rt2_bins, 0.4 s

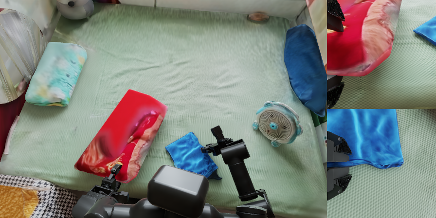R 422 -192 37, 22 39 -89, 57 -80 -21, 10. L 220 281 97, 63 -23 -74, -75 3 -65, 71. Camera 27 52 1344, 44 2 -90, 9 -100 2

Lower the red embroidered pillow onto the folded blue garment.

0 106 147 127 137 134 57 255 140 145 187 99 155 125 153
